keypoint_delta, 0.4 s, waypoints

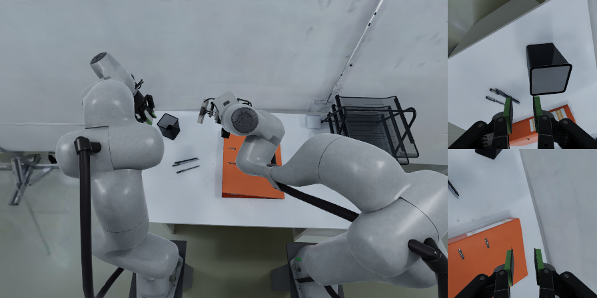R 8 839 576, -14 81 57, 25 -53 81, 31. L -325 967 667, 29 95 -8, 46 -7 88, 30. Camera 1144, 0 88 47, 100 0 0

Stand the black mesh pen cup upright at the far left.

R500501500501497503499502496 L503498496498501502494501495
